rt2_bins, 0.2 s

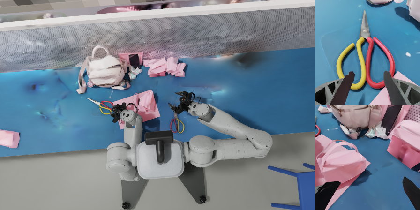R 337 -105 193, 52 62 -59, 76 -64 0, 82. L 329 312 46, 40 65 -65, 85 -53 0, 42. Camera -6 -7 1615, 21 0 -98, -8 -100 -2

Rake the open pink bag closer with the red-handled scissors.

0 128 128 128 128 128 128 1 128 129 128 128 128 128 129
